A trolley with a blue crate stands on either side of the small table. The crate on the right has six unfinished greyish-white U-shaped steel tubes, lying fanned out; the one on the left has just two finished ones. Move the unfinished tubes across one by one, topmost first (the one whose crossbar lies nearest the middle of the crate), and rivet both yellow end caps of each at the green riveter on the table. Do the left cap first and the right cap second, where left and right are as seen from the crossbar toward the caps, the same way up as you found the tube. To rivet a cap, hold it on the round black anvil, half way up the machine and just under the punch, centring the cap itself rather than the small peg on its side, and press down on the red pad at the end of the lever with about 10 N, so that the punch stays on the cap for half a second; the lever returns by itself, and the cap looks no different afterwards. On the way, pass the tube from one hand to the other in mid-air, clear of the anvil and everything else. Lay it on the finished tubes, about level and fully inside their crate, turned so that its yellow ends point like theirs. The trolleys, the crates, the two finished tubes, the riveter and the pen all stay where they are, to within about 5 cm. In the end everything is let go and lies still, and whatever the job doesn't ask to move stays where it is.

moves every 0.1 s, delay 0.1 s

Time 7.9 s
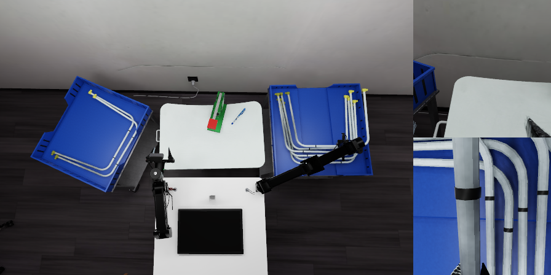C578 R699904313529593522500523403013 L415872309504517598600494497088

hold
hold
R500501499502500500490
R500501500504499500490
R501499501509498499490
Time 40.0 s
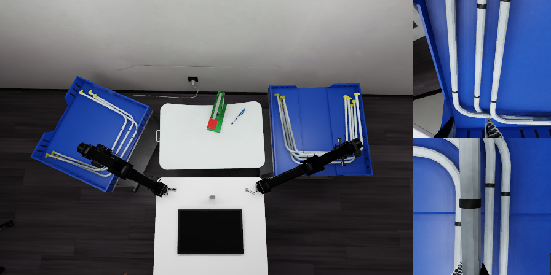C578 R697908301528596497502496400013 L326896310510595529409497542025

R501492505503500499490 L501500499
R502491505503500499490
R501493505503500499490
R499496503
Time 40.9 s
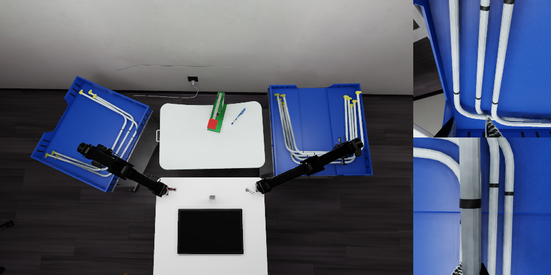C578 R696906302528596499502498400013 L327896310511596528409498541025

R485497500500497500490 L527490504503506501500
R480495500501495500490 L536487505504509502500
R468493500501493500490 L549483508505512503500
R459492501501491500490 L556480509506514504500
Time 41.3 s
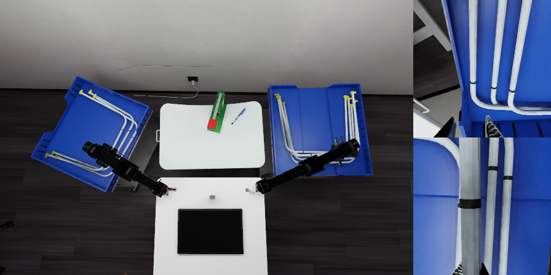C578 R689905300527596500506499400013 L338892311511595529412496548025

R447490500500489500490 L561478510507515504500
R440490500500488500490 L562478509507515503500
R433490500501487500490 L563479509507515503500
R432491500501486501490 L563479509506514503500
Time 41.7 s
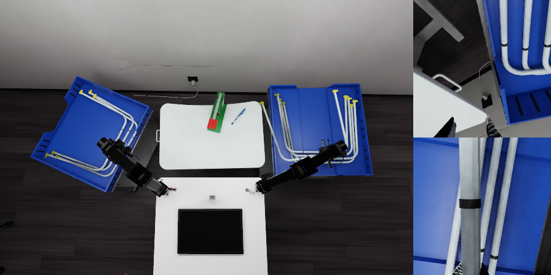C578 R667901298526597503518499402013 L362883315512594533423488563025

R431491499500486501490 L563479509506514503500
R430491499500486501490 L563480508506514503500
R434493498500488502490 L562480507505513503500
R439494499500489502490 L562480507505513503500
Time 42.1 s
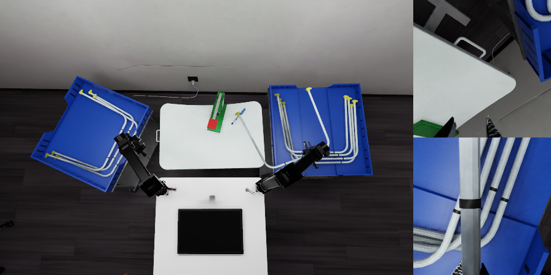C578 R640895297524597509535500406013 L387874319515591538439478576025

R451498506499492503490 L562480507505512503496
R461500511499495503490 L562481506504512503500
R476503512 L562480507504512503500
R485504509 L561479508505512503500
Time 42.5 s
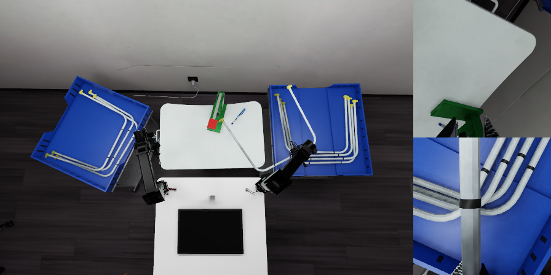C578 R623893300522597513545502411013 L412865322518590541455470585022

R494504503497502501490 L560479509505512503500
R498504499497502501490 L560479510505512504500
R499504497 L561479510505512504500
R500504497 L562481509505512504500
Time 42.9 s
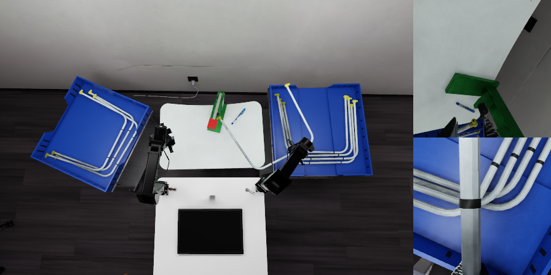C578 R620893302522597512544501410013 L437856326522588543474463589022

R500504497 L562482510506512504495
R500504497 L563484511506513504495
R500503498 L563486512506514505493
L564489512506515505495
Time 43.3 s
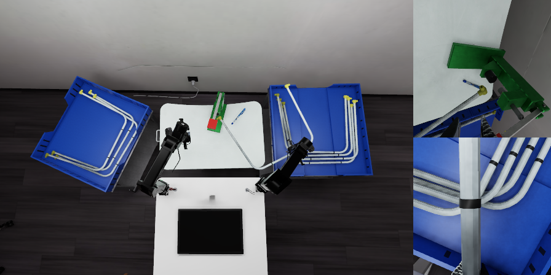C578 R620894302521597511543501410013 L462849330526586545493456589017

L559495511506515505493
L553500511507516505495
L543502511506514505500
L537502511506512504500
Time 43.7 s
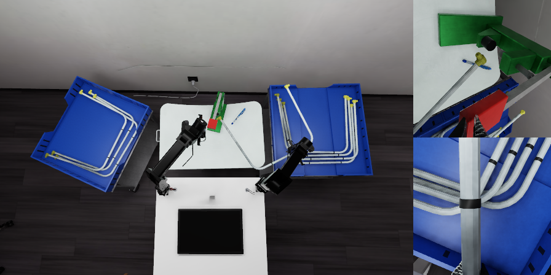C578 R620894302521597510543500410013 L483847335530584544512450586007

L526502508504508502494
L518502506503506502494
L510501505503503501500
L505501503
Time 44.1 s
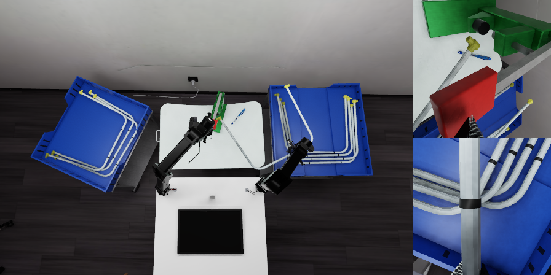C578 R620894302521597510543500410013 L492847337532584544522448582000

L502501503
L502502503
L502502503
L502501503
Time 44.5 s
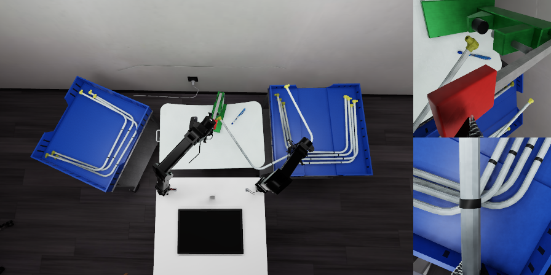C578 R620894302521597510544500410013 L492847337532583545522447582000

L502501502
L501501501
hold
hold
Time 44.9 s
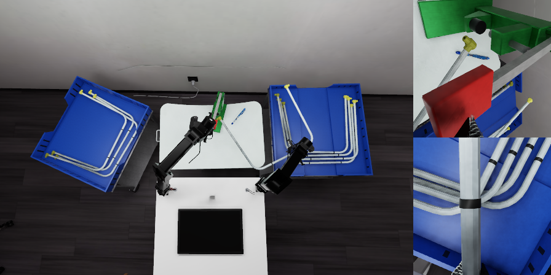C578 R620894302521597510544500410013 L493847338532583546523446581000

hold
R499499503
R498499507
R496499513
R494499517
R494499518
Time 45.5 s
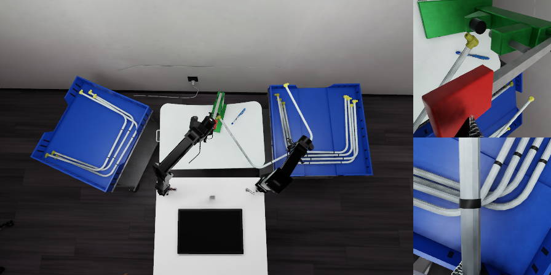C578 R619894305521597510544500410013 L493847338532583546523446581000

R494500518
R495500514
R497500510
R499502505 L500507500
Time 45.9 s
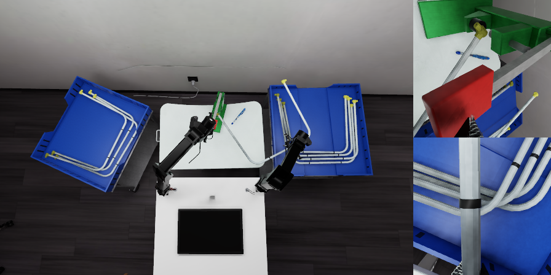C578 R617894311521597510544500410013 L493847338532583546523446581000

R500504501 L500513500
R501504501 L500523499
R501505501 L499529498
R500506501 L499536498
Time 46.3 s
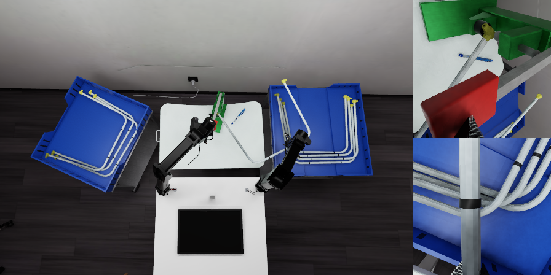C578 R617894312521597510544500410013 L493854337532583546523447581000

R500506500 L499536499
R500504500 L499532499
L499529498
L498523498
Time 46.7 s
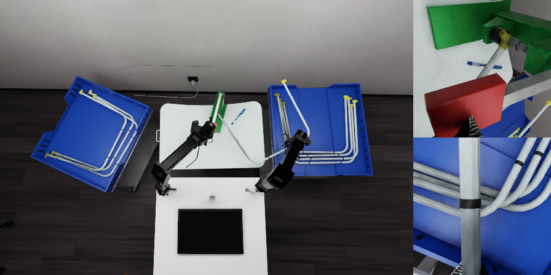C578 R617896312521597510544500410013 L493867337533582547522445581000

L498525497
L496524495495501503500
L494524493494501505500
L493525492493501506500
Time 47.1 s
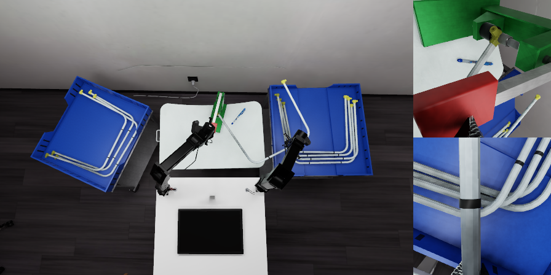C578 R617896312521597510544500410013 L494867338536578551520440577000

L493525492493501506500
L492524491493501506500
L493525491492501506500
L492525491492500506500
L492525491492500506500
L492525491493500506500
L492524491492500506500
L492524491492500506500
L492525491492500506500
L492520492493500506500
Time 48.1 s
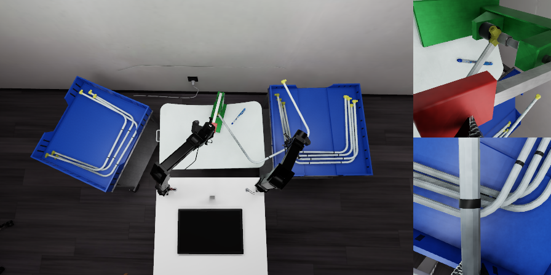C578 R617896312521597510543500410013 L494867339536578551520440577000

L492515492493500505500
L492504492493500505500
L492494493493500505500
R496494499 L494478495494500504500
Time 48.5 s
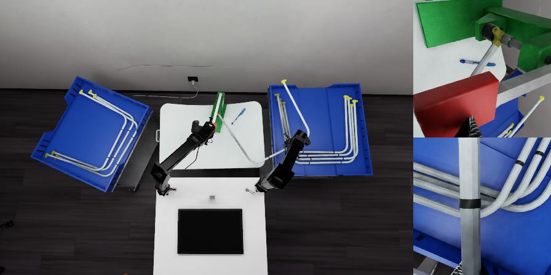C578 R617896312521597510543500410013 L494866338534580549522443579000

R492489496 L496465498496500502500
R474490491 L491461494495500502514
R459494487 L486462489494500502506
R444499485499503502490 L471481475488501503506
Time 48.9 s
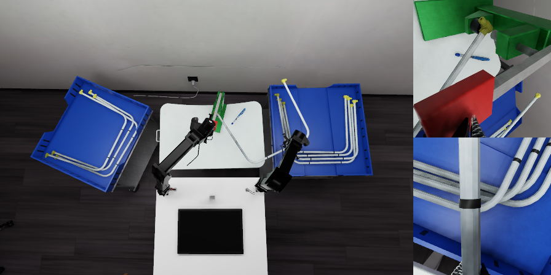C578 R609892310523597511543500410013 L492849337534582547523445580008

R439502484499508502490 L461499464485502504500
R435502485499514502490 L456507459484503503509
R433502485499517502490 L457507460485503502507
R432502484499520501490 L460511460484504501511
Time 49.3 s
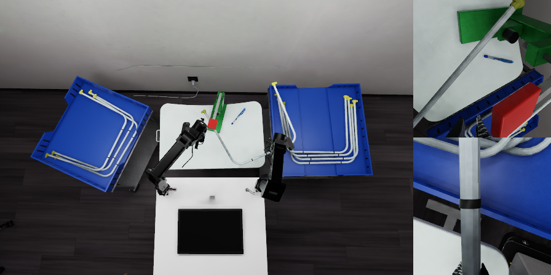C578 R588893305523597509535501406013 L479850326532589532526459588012

R433502484499521500490 L462516460484504502508
R433502484499522499490 L471526461483504502511
R434502485499523499490 L480534464482504501507
R435501486499523498490 L494540473484503501508
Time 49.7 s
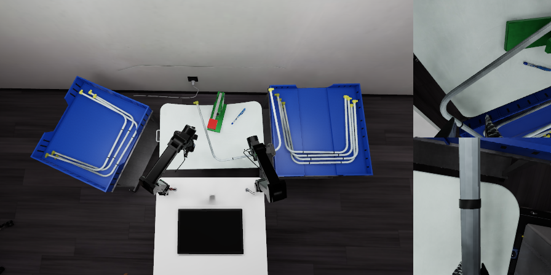C578 R560894299523597503515500401013 L467858311530595513530478593026

R435500486500522498490 L504540481486503500505
R435500487500521497490 L510535489490502499505
R435500488500521497490 L511532491491502499500
R442501489500519496490 L510524493493501500500
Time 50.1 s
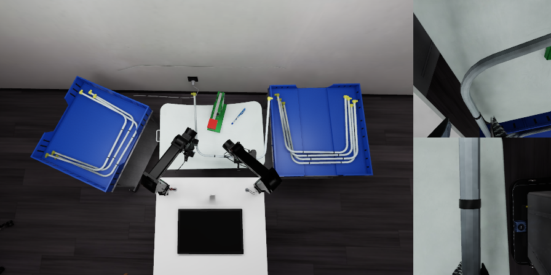C578 R532894294523597497490499400013 L467873305529596496533494594033

R448500489500517496490 L509521493493500500500
R461500491500514495490 L506514494495500499500
R470499493500511495490 L504510495496500499500
R484499496500507495490 L502504497497499499500
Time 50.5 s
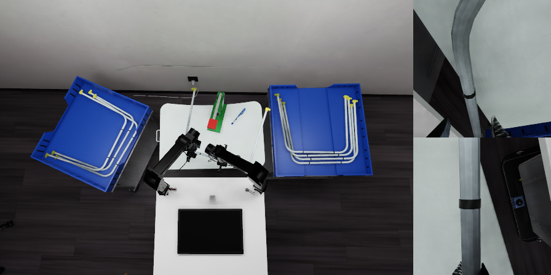C578 R510895289521597492470498404013 L470881303529595490535499594034

R491499497500504495490 L501501497
R501499499500501495490 L501499497
R506499500500499495490 L501499497
R509499501500499495490 L500499497
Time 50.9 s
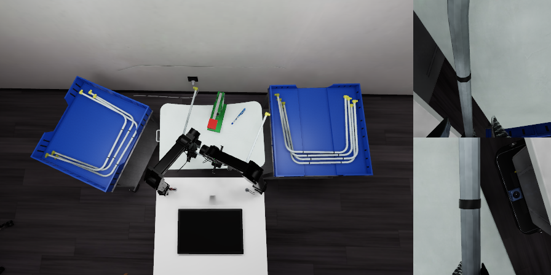C578 R504895288520597490464498407013 L470882303529595490535499594034

R509499501501499495490 L500499497
R509499501501498495490 L500499497
R509499501500498495490
R508499501501498496490
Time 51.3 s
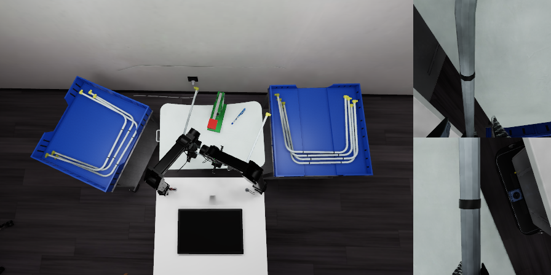C578 R505895288522597490464498407013 L471881303530595488535501594034

R505499502501498497490
R503500502
hold
hold
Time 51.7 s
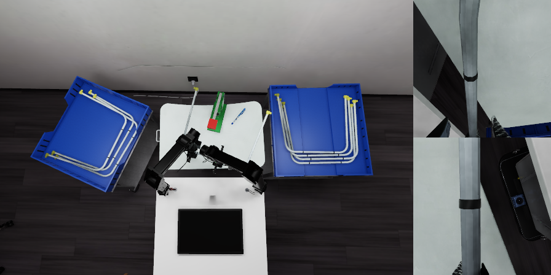C578 R506895288525596491465500406013 L471881302530595488534501594034

hold
L501505499
L503511498499500500500
L506520496498500500500
L508527495497501501500
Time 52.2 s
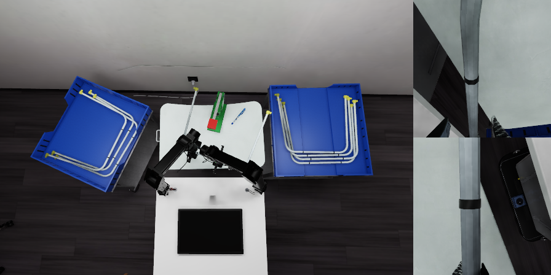C578 R506895288525596491466500406013 L471884302529595487534502594034

L508528495
L508525496
L507518498
L506513499
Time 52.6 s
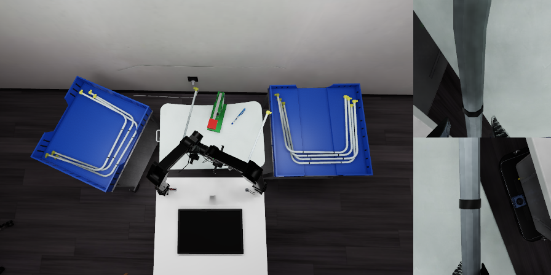C578 R506895288525596491466500406013 L473893300528595484535505594034

L503507500500499499467
L501504499500500500467
L500502500500500500481
L500502499500500500489
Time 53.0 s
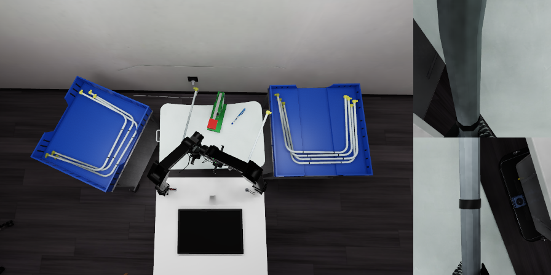C578 R506895288525596491466500406013 L475895300529594485534504594013

L500502499500500500489
L500502500500500500489
hold
hold
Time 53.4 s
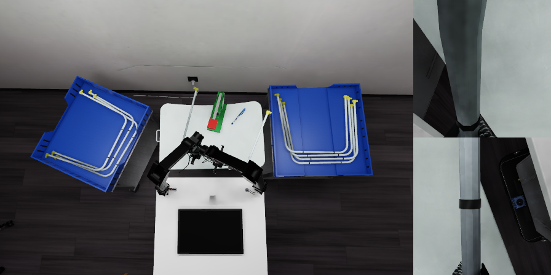C578 R506895288526596491466500406013 L475895300530594485534504594013

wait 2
R499500500500501501522
R499500500500501501522
R499500499499501501517
R500500496 L505496502
R500500496 L506495502501500497490
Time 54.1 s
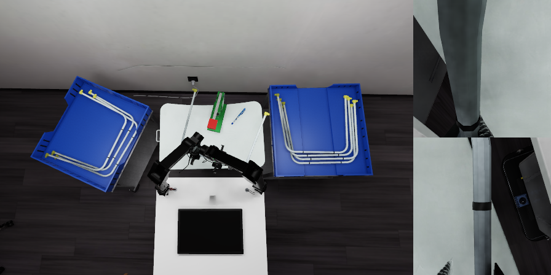C578 R506895289525596492465502406033 L473897299527595484534507594013

R500500497 L505496502
R501500498 L504496501
R501495498 L502497501
R501489499 L501498500
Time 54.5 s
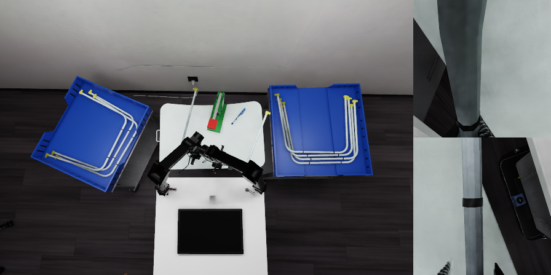C578 R506894288525596491465500406033 L474896300528595484534505594013

R500477501501499500500 L493499499
R500470503502498501500 L486500498
R502461512506496502500 L470500495
R503456521510495502500 L458501493500501501490
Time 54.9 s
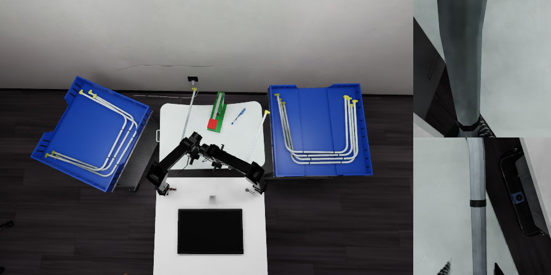C578 R505885290523597493465501406033 L471895299530594485534504594013

R504451529514493503492 L445500490501501500490
R505450532515492503492 L437500488
R503450535516492504490 L432499486
R502451537516492504495 L432499485500503500490
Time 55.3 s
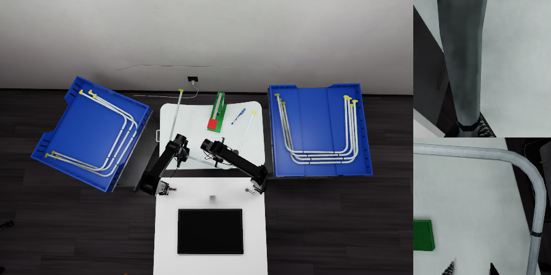C578 R505867300516598511472515405025 L450895296530595488531502595013

R497456541517491504491 L433499485500503500490
R493460545518490504493 L435499486499504499490
R486473550518490504490 L435500488499505498490
R481482553518491505494 L436500488499506498490
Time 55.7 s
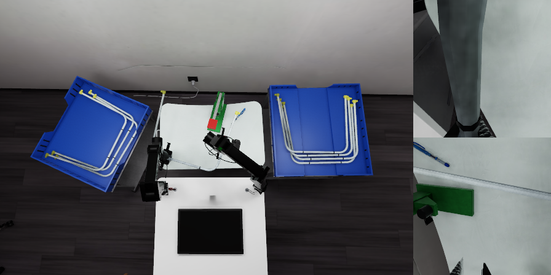C578 R503850315505595532479532408014 L424894293529595491530500596013

R478492549516492505495 L436499494499507498490
R477496545514493504500 L436499499498508498490
R480498537512495503500 L443500504498509498490
R483498532510496503500 L450501506497509497490
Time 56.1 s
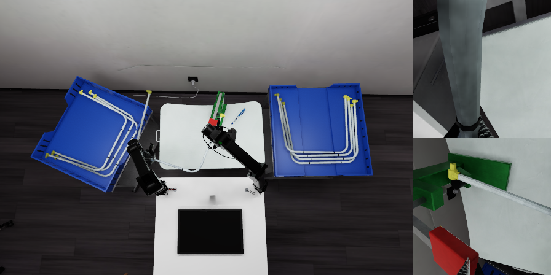C578 R496848331496588547485546412006 L397893293528596492533499594013

R488497524508497502494 L468500509497507496490
R491498519507498502494 L481500510497505496490
R494497511505499501500 L498499508497503496490
R496497508504499500500 L506500505496501496490
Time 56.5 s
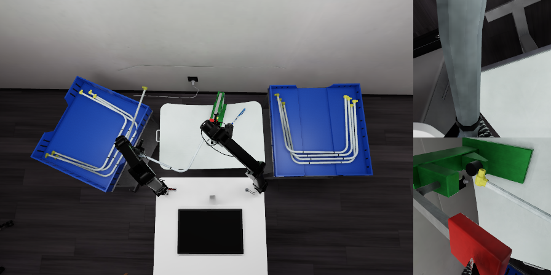C578 R492848337492585552486551415000 L383894299527596490541498591013

R498498505 L509500500496500496490
R498498505 L508500496496499496490
R498498505 L506500493496498496490
R498498505 L506500493496498496490
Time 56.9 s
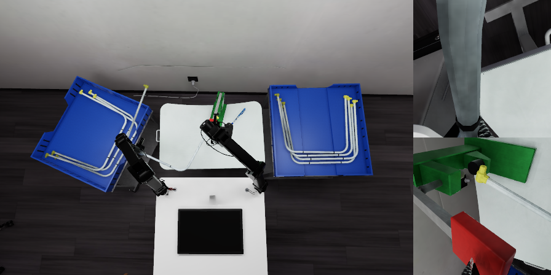C578 R492848338492584553487552415000 L383894301527596489542498591013

R498498504 L506500493496499496490
R499499502 L506500493497499496490
L505500495498499497490
L504500497
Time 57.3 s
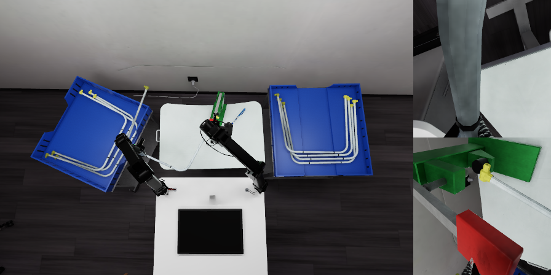C578 R491847339491583555487553416000 L384894300529595488542499591013

L503500498
L502500499
hold
hold
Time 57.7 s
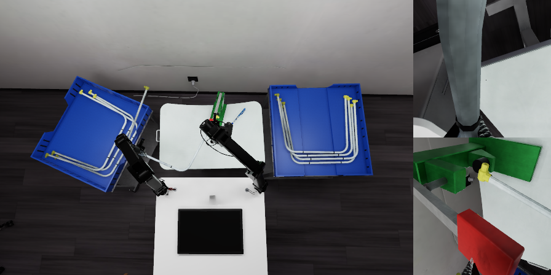C578 R491847339491583555487554417000 L385894300530594487541499591013

hold
L501503502
L502506505
L503508510
L503508514
L502505517
L502502518
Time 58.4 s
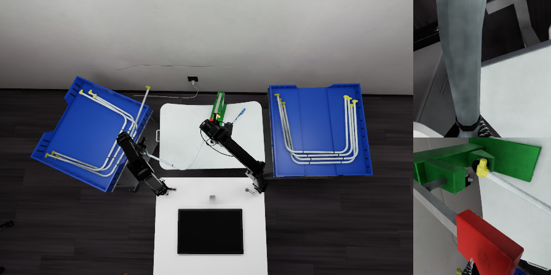C578 R491848339491583555487554417000 L386896303531594486541500591013

L502500515
L502500511
R500506500 L500502507
R500512500 L499504504
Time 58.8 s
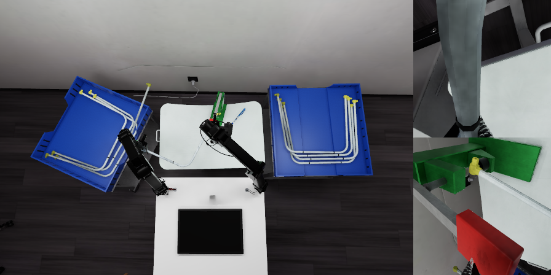C578 R491848339492583555487553416000 L387897307531594486541500591013

R499522500 L498505503
R499529499 L499506502
R498537497 L499507501
R498539498 L499507502
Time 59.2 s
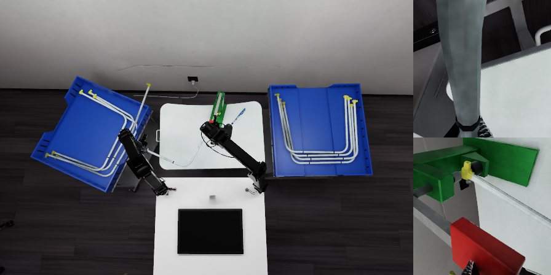C578 R492857338492583555487554417000 L387899307531594486541500591013

R498535498 L499504503
R498532498 L499502502
R498525497 L499501501
R498525496497500501500
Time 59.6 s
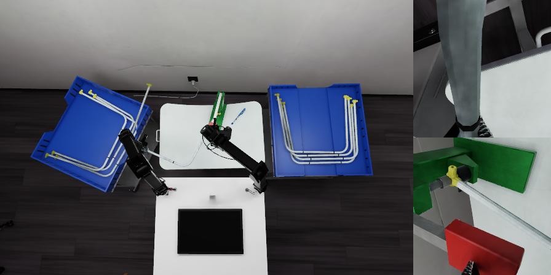C578 R491867338492581558487557419000 L387900308531594487541499591013

R498525495494499500500 L499501502
R499524493492499500500 L499500502
R500524491491498499500 L499500502
R500524491490498498500 L499500501
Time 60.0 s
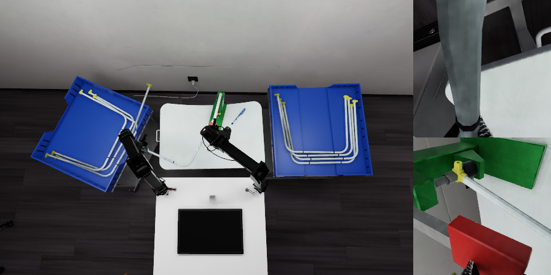C578 R490867339490578562484560422000 L387900308531594487541499591013

R500525490490498498500 L498500501
R501525490490498498500 L498500501
R501525490490498498500
R501524490490498498500
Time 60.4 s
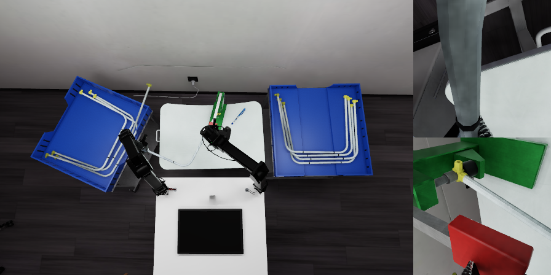C578 R490867340490578562484560422000 L387900308531594487541499591013

R501525490490498498500
R501525490490498498500
R501525490490498498500
R501525490490498498500
R501517490490498498500
R501509490490498498500
R502493491491498498500
R503476493493499498500
R505457496495499499500 L497494495
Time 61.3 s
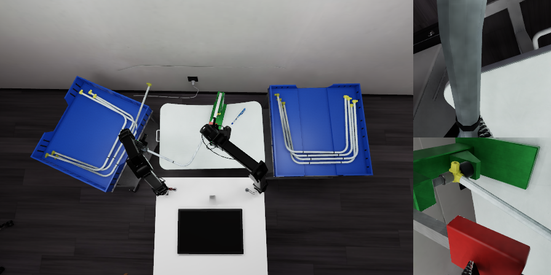C578 R490864339491581558486556418000 L387900308530595488542498591013

R507450498496500499500 L494489493
R530469491495499498500 L484489480499497500490
R554491484494499497500 L477493469499495499490
R567504484495499498514 L468497469499488498490
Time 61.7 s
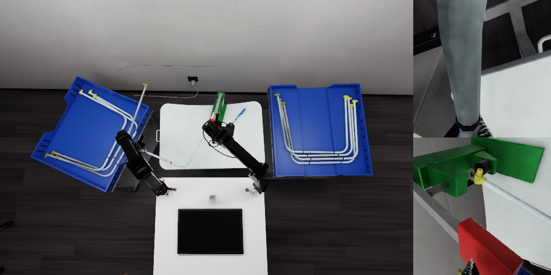C578 R497848338491583556486554417000 L382897304529595489538499592013

R566508486496498499506 L464500476500483497490
R562516486495497500500 L464502489500478497490
R560519487494497500500 L467502499501475497490
R560520487494497500500 L471502506502472497490
